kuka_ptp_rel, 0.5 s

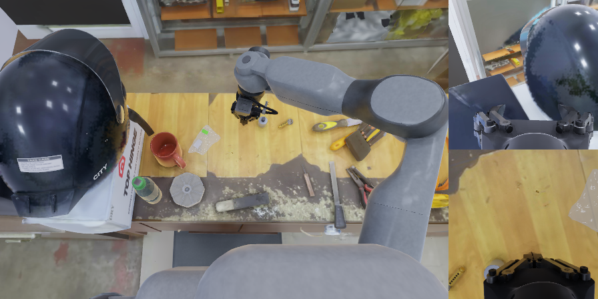R joints 43 73 -99 76 13 21 -61, 532 -55 23, 0 0 -100, 26 96 0, 2. L joints 147 -31 -142 -91 -48 35 80, 301 570 370, 72 -40 -57, -48 -88 0, 89. Camera 112 17 926, 34 0 -94, -1 -100 0

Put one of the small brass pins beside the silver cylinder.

R: PTP_REL {A1 -2.11, A2 0.30, A3 0.90, A4 -2.04, A5 -0.84, A6 -0.22, A7 -0.39}
R: GRIP(0.8)
